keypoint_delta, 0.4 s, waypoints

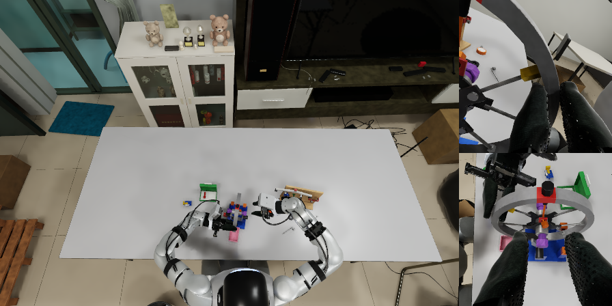R 103 914 263, -78 61 13, 17 1 99, 28. L 25 987 210, 98 -1 -18, -17 -47 -87, 10. Camera 1169, 0 87 49, 100 0 0

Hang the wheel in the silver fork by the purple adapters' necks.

R500500500499500495501501504 L501503498502506508499496490
